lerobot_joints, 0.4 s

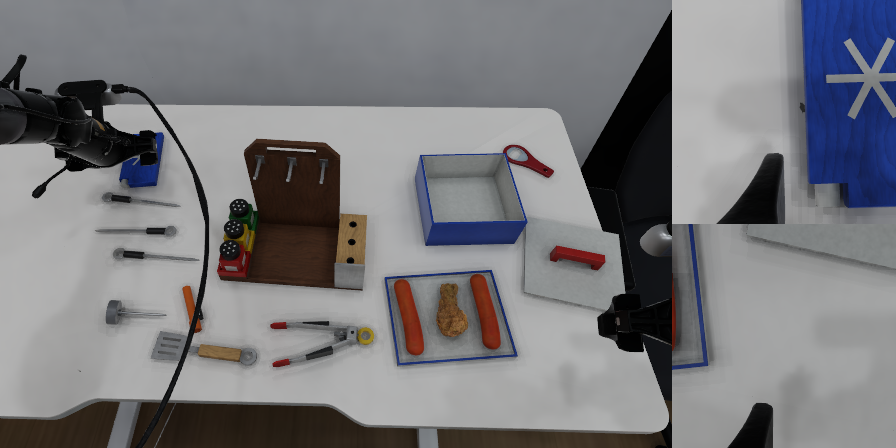R joints -21 69 -22 17 30 -33, 204 -352 155, 33 0 -94, -1 -100 0, 87. L joints 5 131 -82 9 14 -10, 520 355 64, 49 6 -87, 13 -99 1, 85. Camera 9 -10 634, 56 1 -83, 2 -100 0
{"right_j1.pos": -20.9, "right_j2.pos": 68.6, "right_j3.pos": -22.2, "right_j4.pos": 17.0, "right_j5.pos": 29.8, "right_j6.pos": -33.5, "right_grip.pos": 87, "left_j1.pos": 5.0, "left_j2.pos": 130.5, "left_j3.pos": -81.8, "left_j4.pos": 9.5, "left_j5.pos": 14.5, "left_j6.pos": -10.5, "left_grip.pos": 86}

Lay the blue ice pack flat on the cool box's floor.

{"right_j1.pos": -20.9, "right_j2.pos": 68.6, "right_j3.pos": -22.2, "right_j4.pos": 17.0, "right_j5.pos": 29.8, "right_j6.pos": -33.5, "right_grip.pos": 88, "left_j1.pos": 5.3, "left_j2.pos": 139.0, "left_j3.pos": -89.3, "left_j4.pos": 9.8, "left_j5.pos": 13.5, "left_j6.pos": -10.4, "left_grip.pos": 86}
